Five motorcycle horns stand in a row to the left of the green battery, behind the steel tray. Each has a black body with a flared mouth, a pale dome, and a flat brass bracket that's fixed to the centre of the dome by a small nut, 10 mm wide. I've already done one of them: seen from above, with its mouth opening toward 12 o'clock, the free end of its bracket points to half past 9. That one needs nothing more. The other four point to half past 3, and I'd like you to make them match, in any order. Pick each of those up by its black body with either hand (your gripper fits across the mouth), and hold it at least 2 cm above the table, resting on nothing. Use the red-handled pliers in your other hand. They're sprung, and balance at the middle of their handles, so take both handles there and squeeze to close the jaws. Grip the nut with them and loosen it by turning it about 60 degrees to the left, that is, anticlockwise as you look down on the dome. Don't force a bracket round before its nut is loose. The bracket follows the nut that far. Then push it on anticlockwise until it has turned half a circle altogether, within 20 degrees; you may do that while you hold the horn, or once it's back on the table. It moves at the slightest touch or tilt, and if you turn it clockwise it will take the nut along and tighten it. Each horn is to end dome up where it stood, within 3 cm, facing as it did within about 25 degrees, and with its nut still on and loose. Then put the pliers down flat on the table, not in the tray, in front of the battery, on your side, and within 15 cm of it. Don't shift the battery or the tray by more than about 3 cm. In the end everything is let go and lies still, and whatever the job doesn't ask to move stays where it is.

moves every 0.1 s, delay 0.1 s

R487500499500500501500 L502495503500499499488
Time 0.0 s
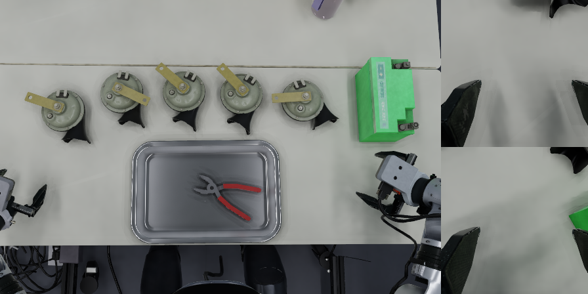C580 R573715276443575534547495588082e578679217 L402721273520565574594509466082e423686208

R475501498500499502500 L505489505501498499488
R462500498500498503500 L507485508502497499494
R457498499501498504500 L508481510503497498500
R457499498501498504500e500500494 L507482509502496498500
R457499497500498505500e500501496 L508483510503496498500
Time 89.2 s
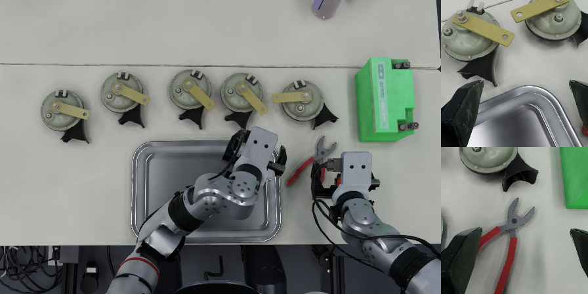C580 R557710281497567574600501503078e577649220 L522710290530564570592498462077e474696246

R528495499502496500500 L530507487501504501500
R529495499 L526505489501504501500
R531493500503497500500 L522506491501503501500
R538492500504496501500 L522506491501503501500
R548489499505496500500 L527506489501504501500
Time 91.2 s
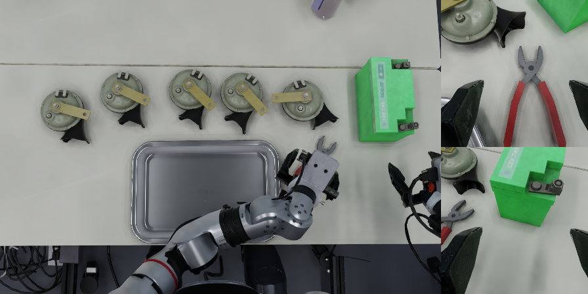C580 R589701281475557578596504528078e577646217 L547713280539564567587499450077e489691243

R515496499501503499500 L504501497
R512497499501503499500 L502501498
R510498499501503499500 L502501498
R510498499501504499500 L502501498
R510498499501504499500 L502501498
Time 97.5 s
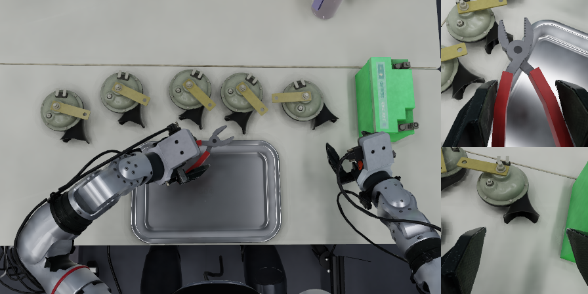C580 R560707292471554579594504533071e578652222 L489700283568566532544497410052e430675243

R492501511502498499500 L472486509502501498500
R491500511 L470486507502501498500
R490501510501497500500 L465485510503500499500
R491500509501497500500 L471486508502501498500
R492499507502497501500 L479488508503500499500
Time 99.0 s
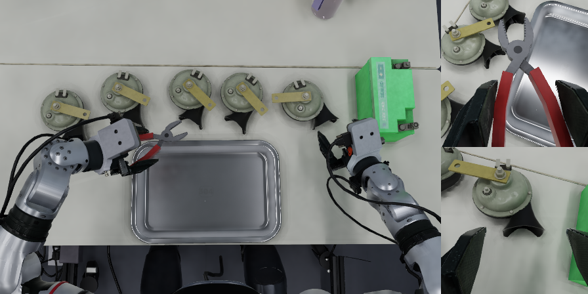C580 R558711299470555578594503534071e578658227 L468694285573564525536496407052e422666234

R492496503502497500500 L493494505502497500500
R492496503502497501500 L494494505502497500500
R492496503502498501500 L494493504502497500500
R493496503 L495494504
R495497502 L497495503
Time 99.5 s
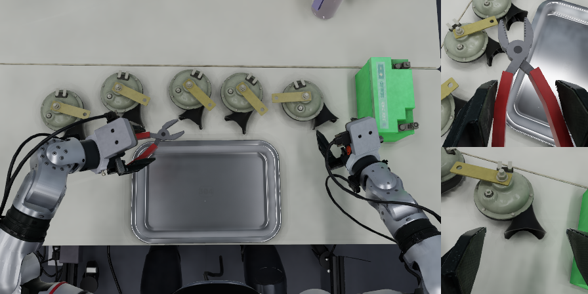C580 R557710300470554579594503534071e578658228 L467694286572564527537497407052e422666234

R497499501 L499497501
hold
hold
hold
hold
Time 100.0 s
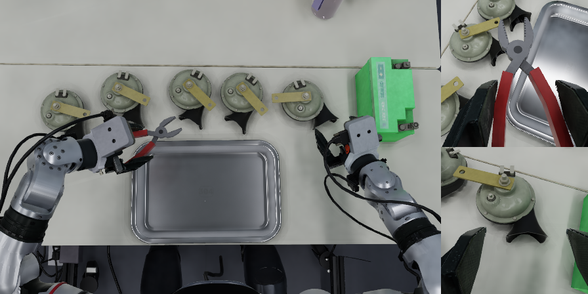C580 R556710300469553579594502535071e578659228 L466693286572564528538498408052e422666234

R501506503498503499500
R502512505496506499500
R503520509494508499500
R507523511494509498500
R506519509495507498500
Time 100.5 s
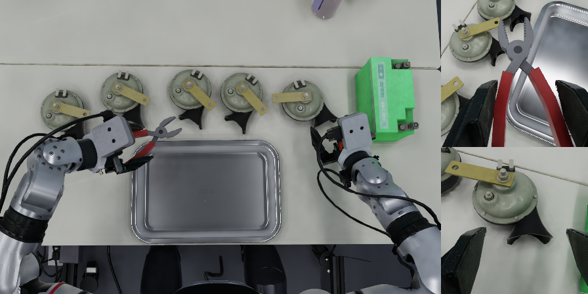C580 R555715303474557578595503530071e577662231 L466693286572564528538498408052e422666233

R507516507496505498500
R504514506498504499500
R503513506498503500500
R503510506
R504509504
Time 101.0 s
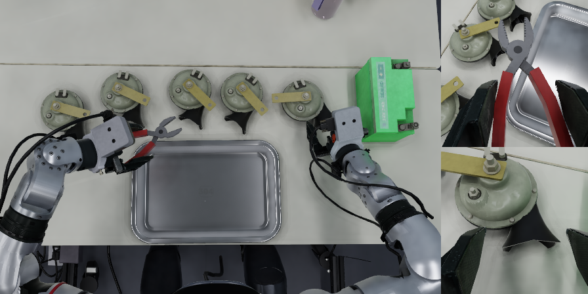C580 R555720305478560577597503525071e576666235 L466693286572564528538498408052e422666233

R502508504
R501507504
R501508505
R502506504
R502503503
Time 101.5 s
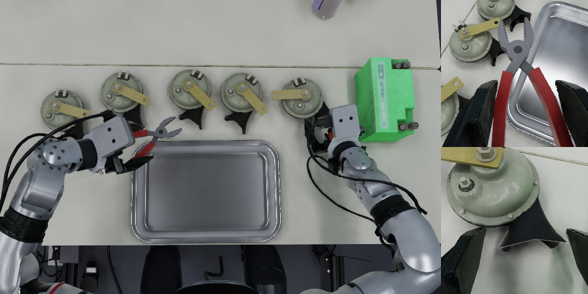C580 R555724307478561577597504524071e574669237 L466693286572564528538498408052e422666233

R502500502
hold
hold
R501499501500500499460
R501500501500500499460
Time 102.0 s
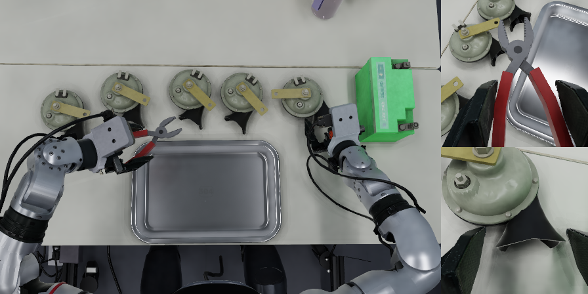C580 R555725307479561577597503524064e574670238 L466693286572564528538498408052e422666233

R501500500500500499460
R500500500500500500460
R500500500500500500460
R500500500500500500460
R500486500 L502499501500502500500
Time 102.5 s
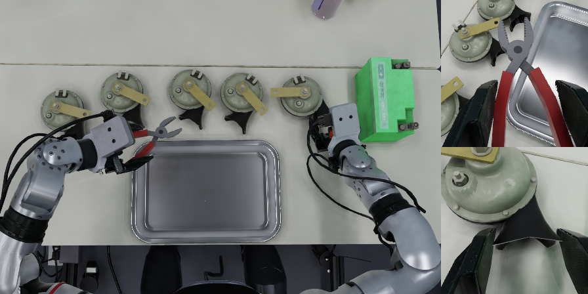C580 R555724308479561577597503524054e574669238 L466693286572564528538498408052e422666234

R500472500 L505498502500503500500
R498460500 L506499504499504501500
R493453502502499502490 L505502503498503502500
R492455502502498503490 L504502503499503502500
R483465499501493503490 L506501503499504502500
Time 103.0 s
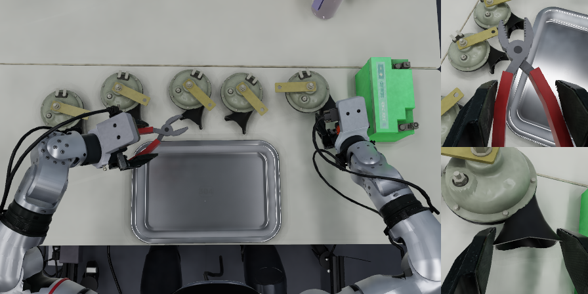C580 R556713307481562576597500525054e575662236 L469691287573563525534498406052e424666237

R475472497501488503490 L509500505499506502500
R465482494502482502490 L512499506498507502500
R461488493502478502490 L512499506498508503500
R458492493502476501490 L512499506498508504500
R456493494503476501490e497509508 L512500507498508504500
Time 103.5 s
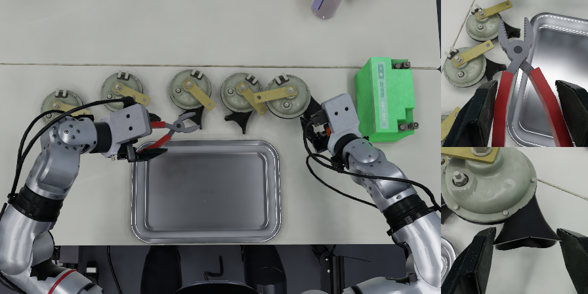C580 R543706304461563567587503548054e575659236 L475688290575565515522498402052e428665243

R456495493502476501490e496510510 L511500506498508503500
R460493493503478502490 L510500506498507503500
R473490498504485501490 L506501504499504503500
R476491498503487502490 L504501503499503503500
R476492498503488502490 L503501502499503502500
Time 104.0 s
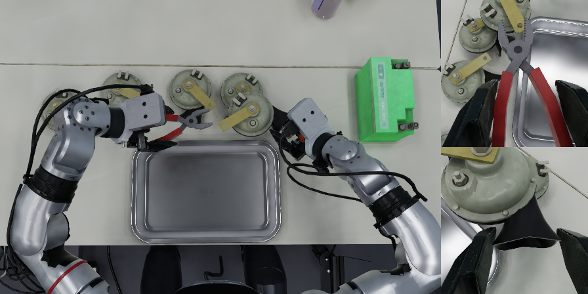C580 R529707301444563554571504570054e573662240 L479687292574567508514496401052e433664249

R477493498502488502490 L505500503500503502500
R482494498502490501490 L504501502500503502500
R486494499502493502490 L503501501
R489495500502494502490 L503501501
R489494501502495502490 L503501502500502501500
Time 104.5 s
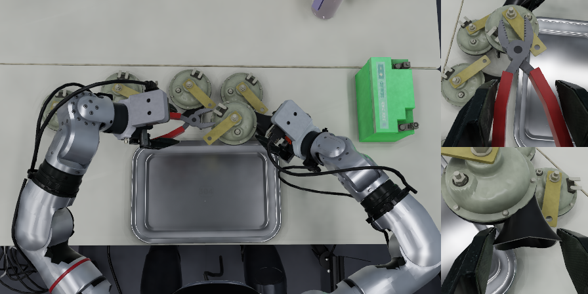C580 R522706299436562545560505580054e572663243 L480687293574567505511496401052e434663251

R487493501502494502490 L504501502e503492503
R487492501502494502490 L504501502500503501500e503491502
R488493500502494502490 L504500500
R490494500502496502490 L503502500
R493494501502497502490 L503501499
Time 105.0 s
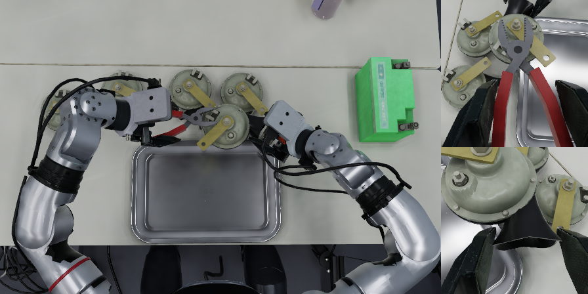C580 R518706298433562540554505584054e570664244 L481687294573568503509496400052e435661251

R494493502502498502490 L503500500
R495493502502499502490 L503500500
R495492502502499502490 L502500500
R495493502502499502490
R495493502502499502490
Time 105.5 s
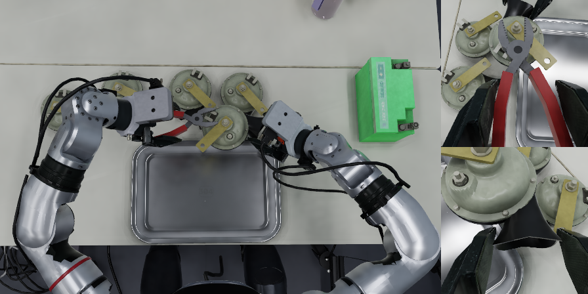C580 R518706298432562539553504585054e570664245 L481687294573568503508496400052e436661252

R496494501
R497495501
R498496501
R499497501
hold
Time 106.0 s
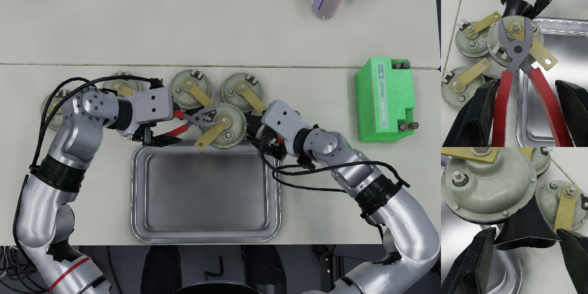C580 R517705298431561540553504585054e570664245 L481687294573568503508496400052e436661252

hold
hold
hold
L506505499
L510508499501499498500
L511510498
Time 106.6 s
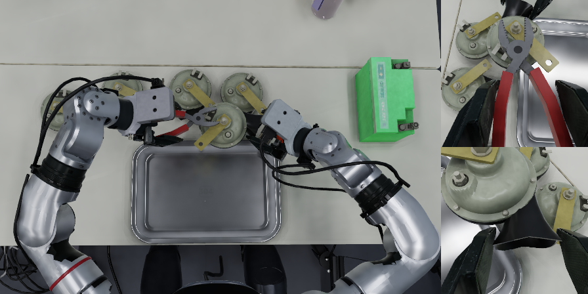C580 R517705299431561540553503585054e570663245 L482687294573568503508496400052e436661252

L507507498
L506505499
L506506500
L506507500
L506507500
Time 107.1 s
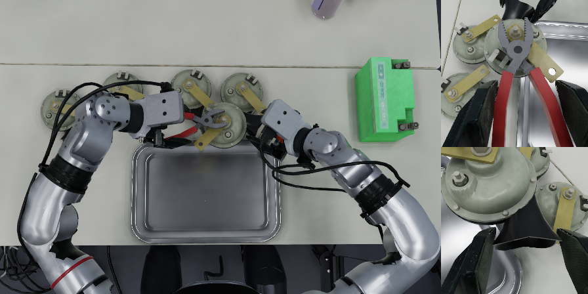C580 R517705299431561540553504585054e570663245 L486690294574567504508497400052e436663252

L505507500500499499500
L504507500
L503504499
L502502499
hold
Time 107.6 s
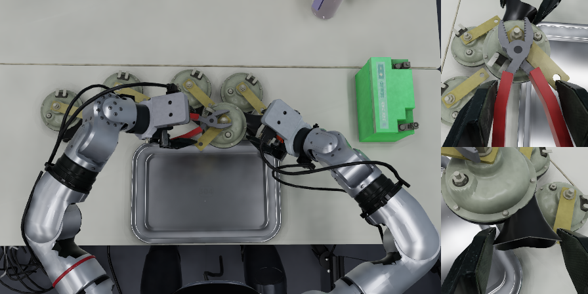C580 R517705299431561540553504585054e570663245 L487692294574567505509497400052e437665253

hold
hold
hold
hold
L500500500500500500490
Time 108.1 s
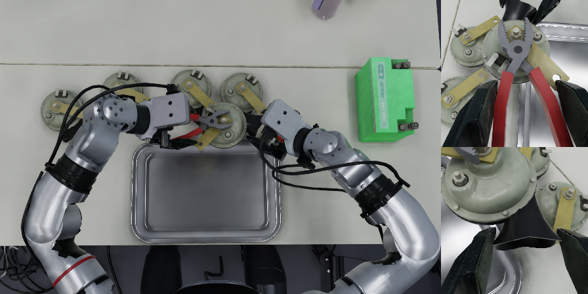C580 R517705299431561540553504585054e570663245 L488693294575566505509497400052e437665253

hold
L500500500500500500460
L499500500500500500460
L499500500500500500465
L500500499500501500472
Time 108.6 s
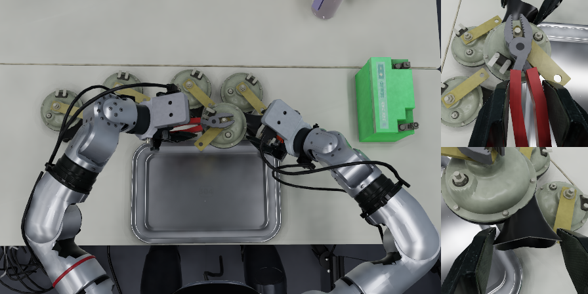C580 R517705298431561540553504585054e570663245 L488693294575566505510497401029e437665252

L500500499500500500472
L500500500500500500472
R500500496500508500490 L501500496500493500490
R500500492500517500490 L502500493500486500490
R499501487499522501490 L504500490499481500490
R498500487499523500490 L505500489499480500490
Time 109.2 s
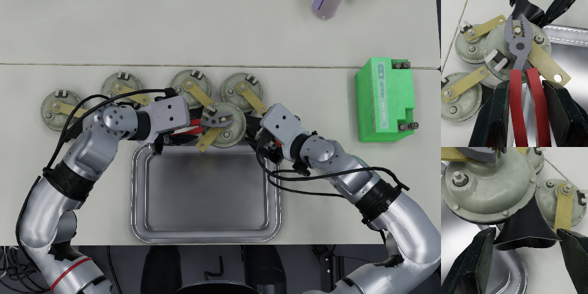C580 R517705297437561548562503578054e571663243 L488693293574566514520498402029e435666251

R498500491500515500490 L503499492499487500490
R497500492500513500490 L502499493499488500490
R498500493500513501490 L504499494499488500490
R498501492500514501490 L504500493499488500490
R496501492500514501490 L503500493499488501490
